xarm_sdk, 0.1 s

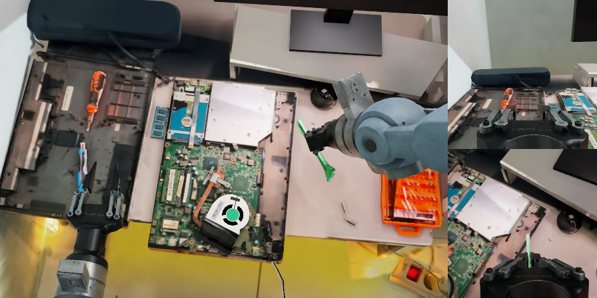R 474 -182 80, 33 23 -91, 39 -92 -9, 5. L 422 187 93, 97 -9 -24, -10 -99 -3, 35. Camera 114 -13 1063, 33 -1 -94, -4 -100 0
right.set_servo_cartesian([474.4, -182.1, 80.3, -174.5, -23.3, 21.1])
right.set_gripper_position(45)
left.set_servo_cartesian([422.3, 186.8, 93.2, -171.9, -76.1, -13.7])
left.set_gripper_position(291)

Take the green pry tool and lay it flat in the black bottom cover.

right.set_servo_cartesian([472.1, -165.2, 99.6, -165.5, -27.4, 12.7])
right.set_gripper_position(0)
left.set_servo_cartesian([422.3, 186.8, 93.2, -171.8, -76.0, -13.7])
left.set_gripper_position(296)
